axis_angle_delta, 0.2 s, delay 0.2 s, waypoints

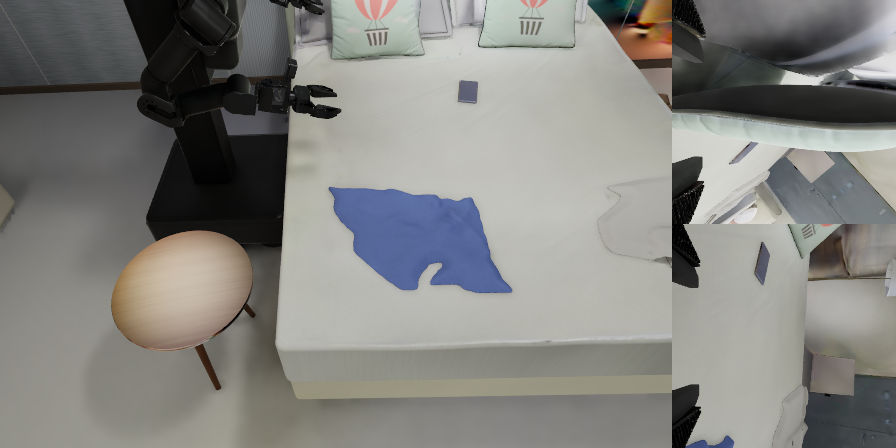R 378 -230 227, 96 15 -24, 16 -99 3, 82. L 307 601 164, 92 -29 -24, -4 -71 70, 80. Camera 400 -1508 1110, -3 65 -76, 100 0 -5

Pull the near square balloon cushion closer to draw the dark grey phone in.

left position: 6.0 -3.0 -1.0; rotation: -0.80 0.01 -0.61 4.4; gripper: 6.6
